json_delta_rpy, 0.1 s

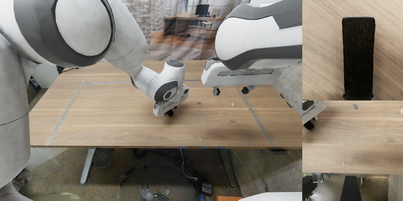R 332 -246 309, 2 -1 -100, 2 -100 2, 78. L 474 -83 44, 0 0 -100, 61 -79 -1, 71. Camera 2 -8 621, 69 3 -73, 1 -100 -4

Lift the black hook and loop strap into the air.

{"right": {"grip": 1.00}, "left": {"position": {"x": 0.0, "y": 0.0, "z": -3.3}, "grip": 0.84}}
